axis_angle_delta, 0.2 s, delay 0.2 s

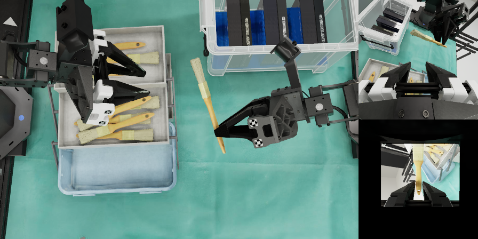R -59 -59 234, -13 91 -40, 42 -31 -85, 15. L 12 77 270, 3 -86 -51, -93 -21 30, 35. Camera -150 0 799, 18 3 -98, 1 -100 -2

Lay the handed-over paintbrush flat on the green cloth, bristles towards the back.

right position: -4.5 0.0 -3.3; rotation: -0.94 0.35 -0.01 19.8; gripper: 0.0
left position: 1.8 3.1 0.1; rotation: 0.90 -0.39 -0.21 19.8; gripper: 3.6
